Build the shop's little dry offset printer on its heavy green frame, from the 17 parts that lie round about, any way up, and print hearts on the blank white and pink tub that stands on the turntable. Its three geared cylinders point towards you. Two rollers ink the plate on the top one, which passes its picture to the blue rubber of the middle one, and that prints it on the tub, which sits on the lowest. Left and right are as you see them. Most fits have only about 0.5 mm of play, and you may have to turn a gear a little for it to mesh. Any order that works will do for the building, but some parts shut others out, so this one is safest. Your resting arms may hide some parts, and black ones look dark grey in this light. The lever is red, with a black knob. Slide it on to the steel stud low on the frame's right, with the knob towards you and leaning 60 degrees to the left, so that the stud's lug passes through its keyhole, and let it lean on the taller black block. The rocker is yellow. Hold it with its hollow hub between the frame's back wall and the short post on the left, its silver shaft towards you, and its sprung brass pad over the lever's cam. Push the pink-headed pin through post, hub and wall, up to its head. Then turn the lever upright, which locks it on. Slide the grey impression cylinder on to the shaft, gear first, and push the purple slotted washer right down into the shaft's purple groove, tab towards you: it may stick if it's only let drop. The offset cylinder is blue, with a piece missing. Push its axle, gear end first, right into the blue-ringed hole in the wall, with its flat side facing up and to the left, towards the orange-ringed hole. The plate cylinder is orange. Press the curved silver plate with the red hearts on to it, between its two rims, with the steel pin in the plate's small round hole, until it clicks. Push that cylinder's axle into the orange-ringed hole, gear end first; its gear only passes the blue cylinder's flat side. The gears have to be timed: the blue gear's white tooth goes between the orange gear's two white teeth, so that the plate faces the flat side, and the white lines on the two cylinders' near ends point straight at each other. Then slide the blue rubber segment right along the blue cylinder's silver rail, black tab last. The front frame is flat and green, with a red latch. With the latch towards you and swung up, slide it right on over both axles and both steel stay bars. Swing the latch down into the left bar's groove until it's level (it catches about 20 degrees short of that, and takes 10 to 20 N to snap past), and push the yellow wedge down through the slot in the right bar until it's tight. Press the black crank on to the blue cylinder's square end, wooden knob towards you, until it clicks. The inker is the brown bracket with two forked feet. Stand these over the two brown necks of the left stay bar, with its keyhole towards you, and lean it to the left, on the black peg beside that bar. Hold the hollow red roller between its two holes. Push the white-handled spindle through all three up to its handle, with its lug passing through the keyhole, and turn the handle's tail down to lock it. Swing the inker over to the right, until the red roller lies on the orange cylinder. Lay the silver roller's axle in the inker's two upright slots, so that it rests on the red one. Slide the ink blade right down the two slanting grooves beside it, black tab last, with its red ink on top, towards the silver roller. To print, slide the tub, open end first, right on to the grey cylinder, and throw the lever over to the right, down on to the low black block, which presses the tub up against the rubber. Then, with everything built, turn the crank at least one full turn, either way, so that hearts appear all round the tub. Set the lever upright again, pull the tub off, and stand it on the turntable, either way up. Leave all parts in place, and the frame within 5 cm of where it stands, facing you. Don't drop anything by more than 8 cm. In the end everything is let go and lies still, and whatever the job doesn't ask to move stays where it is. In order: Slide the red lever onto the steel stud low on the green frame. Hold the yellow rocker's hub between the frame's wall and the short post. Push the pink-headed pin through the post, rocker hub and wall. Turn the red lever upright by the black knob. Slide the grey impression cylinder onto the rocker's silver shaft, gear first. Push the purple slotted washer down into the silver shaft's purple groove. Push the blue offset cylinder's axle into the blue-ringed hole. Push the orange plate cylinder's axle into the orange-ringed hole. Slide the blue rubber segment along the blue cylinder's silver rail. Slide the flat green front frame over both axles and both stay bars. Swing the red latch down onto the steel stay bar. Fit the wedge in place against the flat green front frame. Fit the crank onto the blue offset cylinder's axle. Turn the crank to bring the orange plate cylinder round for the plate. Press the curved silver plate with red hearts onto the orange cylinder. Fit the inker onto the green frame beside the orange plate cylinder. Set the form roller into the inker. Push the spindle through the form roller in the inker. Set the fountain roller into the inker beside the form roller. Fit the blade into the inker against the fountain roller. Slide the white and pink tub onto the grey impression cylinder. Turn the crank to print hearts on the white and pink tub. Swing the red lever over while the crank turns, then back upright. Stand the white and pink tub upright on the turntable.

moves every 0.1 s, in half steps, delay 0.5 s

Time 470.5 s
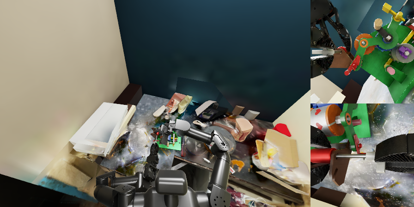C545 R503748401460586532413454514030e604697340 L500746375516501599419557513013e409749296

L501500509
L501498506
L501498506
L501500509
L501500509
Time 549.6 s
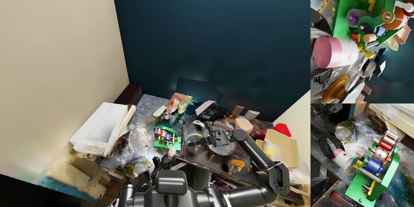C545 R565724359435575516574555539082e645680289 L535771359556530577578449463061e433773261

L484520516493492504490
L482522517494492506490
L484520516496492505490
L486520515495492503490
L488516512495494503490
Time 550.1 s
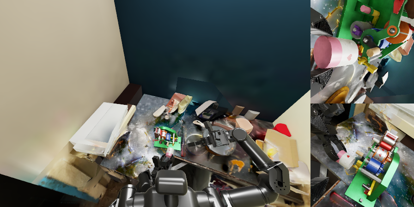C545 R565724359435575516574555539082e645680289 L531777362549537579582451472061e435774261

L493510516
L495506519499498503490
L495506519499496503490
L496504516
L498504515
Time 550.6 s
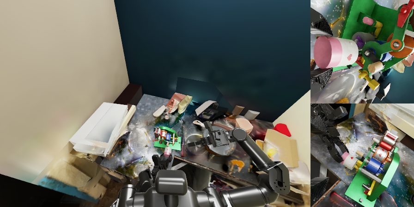C545 R565724359435575516574555539082e645680289 L528782365543542580586452480061e437775263

L495504515498498501490
L497504514
L497504514
L497504511499498503490
L498502508
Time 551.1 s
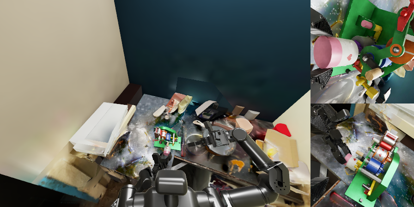C545 R565724359435575516574555539082e645680289 L527783369540544580587453482061e439776265

L500502507
L498502508
L498502508498498501490
L498502508
L498502508
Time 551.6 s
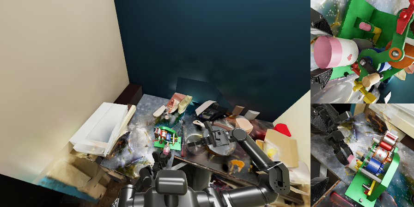C545 R565724359435575516574555539082e645680289 L526784372539545580587454483061e440776267

L498502508
L498502508
L498502508
L498502508498498501490
L500502507e496498516
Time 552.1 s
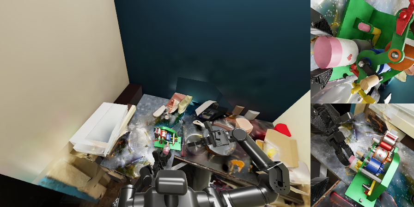C545 R565724359435575516574555539082e645680289 L526785373538546580588454484061e441776268

L500500507e492498514
L498502504
hold
hold
hold
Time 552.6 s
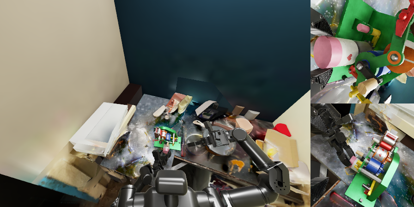C545 R565724359435575516574555539082e645680289 L526785375538546580588454485061e441776269

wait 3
L498500501
L496500500
L497500502
L499498505
L501498506
L502498508
L502498508
L501498506
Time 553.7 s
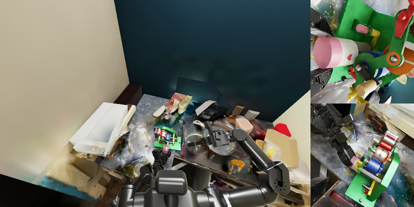C545 R565724359435575516574555539082e645680289 L525786376537547580588455485061e440776271

L501498506
L503498505
L502498508
L502500508
L502498508
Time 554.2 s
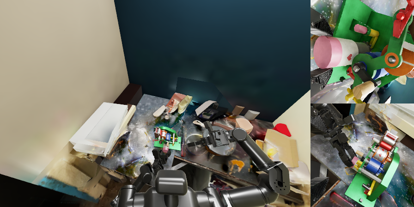C545 R565724359435575516574555539082e645680289 L525785377537547580588455486061e440776272

L502498508e495498515
L502498508e493496516
L501498509
L501498509
L501498509
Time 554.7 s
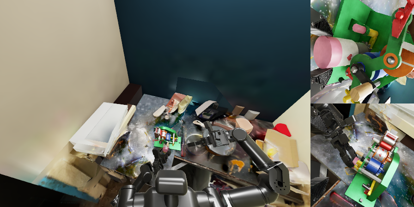C545 R565724359435575516574555539082e645680289 L526786379537547580588455485061e441776274

L502498508
L502498508
L502498508
L501496509
L501496509
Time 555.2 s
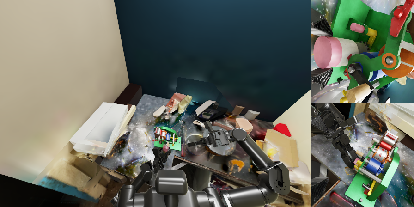C545 R565724359435575516574555539082e645680289 L526786380537547580588455485061e440776276

L501498509
L501498506
L501498506e494496513
L502498508e495496515
L501498509
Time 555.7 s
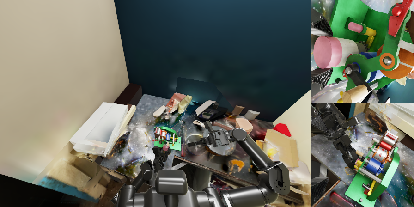C545 R565724359435575516574555539082e645680289 L526786382537547580588455485061e441776277

L501496509
L502498508
L502498508
L501498509
L501498509
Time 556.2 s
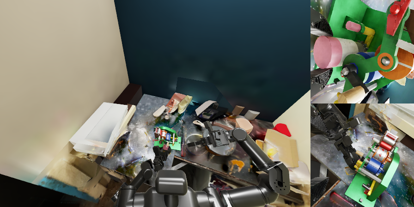C545 R565724359435575516574555539082e645680289 L527786384537547580588455485061e440775279

L501496509
L501496509
L501498509
L501498509
L501498509e495496515
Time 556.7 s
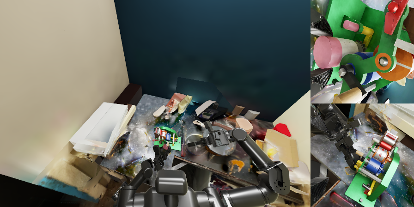C545 R565724359435575516574555539082e645680289 L527786385537547580588455485061e441775281

L501498509e493496516
L500498507
L501498506
L501498509
L501498509
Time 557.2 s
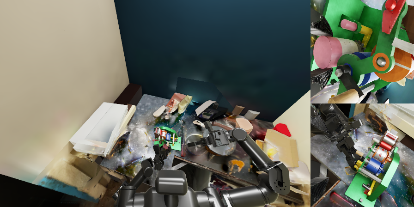C545 R565724359435575516574555539082e645680289 L527786387538547580588454485061e441775282

L500498507
L500498507
L501498509
L501498509502498499490
L501498509
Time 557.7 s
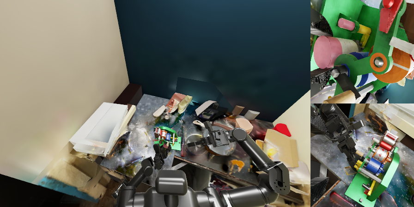C545 R565724359435575516574555539082e645680289 L528786388538547580588455485061e441774284

L501498509e493496509
L501496509e493496511
L500496504
L500498504504498500490
L500500500500500500490
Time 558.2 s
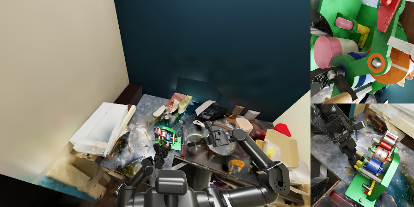C545 R565724359435575516574555539082e645680289 L528786390537546580588455486061e441774285

L500500500500500500490
hold
hold
hold
hold
